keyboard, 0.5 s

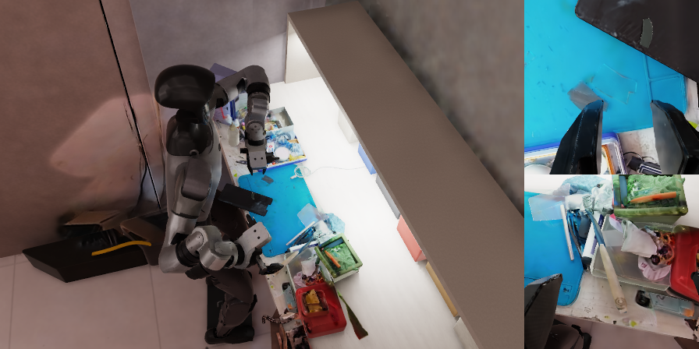R 27 1044 580, 72 59 37, 46 0 -89, 81. L -9 1132 904, 2 97 -23, -100 0 -7, 28. Camera 1196, 0 78 62, 100 0 0

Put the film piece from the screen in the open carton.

L> a7 f10 s20 k3 e2 x1
